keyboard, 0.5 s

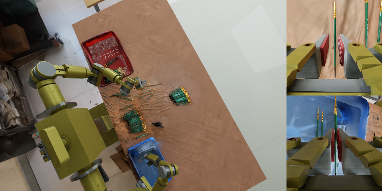R 21 1197 -396, -47 88 -7, -57 -24 79, 4. L -8 1251 192, 20 98 7, 31 0 -95, 16. Camera 1287, 0 100 8, 100 0 0

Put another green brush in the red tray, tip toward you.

R> f2 s6 k1 e1 x4 L> f5 s1 z2
